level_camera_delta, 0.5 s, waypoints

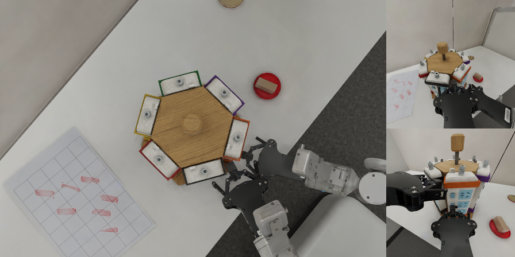R 101 850 25, -93 26 26, 26 0 96, 0. L 72 772 -3, -43 34 84, 89 0 45, 0. Camera 951, 0 100 9, 100 0 0

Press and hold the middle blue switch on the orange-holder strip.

R493499502500500500500 L500500500
